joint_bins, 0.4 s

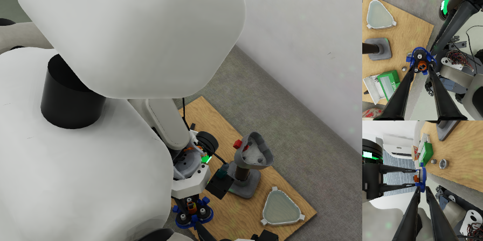R joints 6 -36 25 -9 93 15 40, 141 -76 97, 21 92 -33, 0 -34 -94, 7. L joints -70 16 -100 -12 -64 26 53, 154 -28 110, 3 -33 -94, -94 -33 9, 27. Camera -46 -261 819, 34 44 -83, 79 -61 0

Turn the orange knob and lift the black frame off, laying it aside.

128 128 128 128 128 128 128 0 129 127 128 130 128 128 127 0
